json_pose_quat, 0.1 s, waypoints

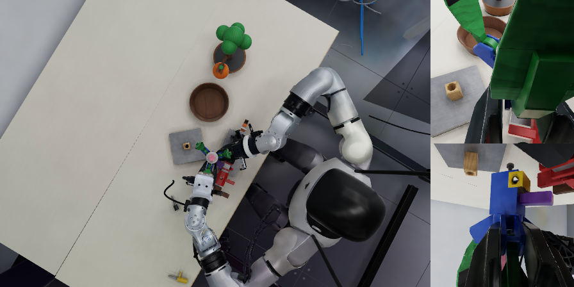R 276 55 134, 54 63 -56, -77 63 -3, 17. L 286 99 137, 27 -85 -45, -93 -35 8, 18. Camera 293 65 1083, 2 -3 -100, -83 -56 0
{"right": {"position": [0.276, 0.055, 0.134], "rotation": [0.430, -0.384, 0.795, 0.187], "gripper": 0.017}, "left": {"position": [0.286, 0.099, 0.137], "rotation": [0.327, 0.711, -0.469, 0.409], "gripper": 0.018}}

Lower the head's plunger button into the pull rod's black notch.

{"right": {"rotation": [0.431, -0.378, 0.796, 0.191], "gripper": 0.004}, "left": {"position": [0.286, 0.098, 0.137], "rotation": [0.329, 0.710, -0.472, 0.407], "gripper": 0.031}}
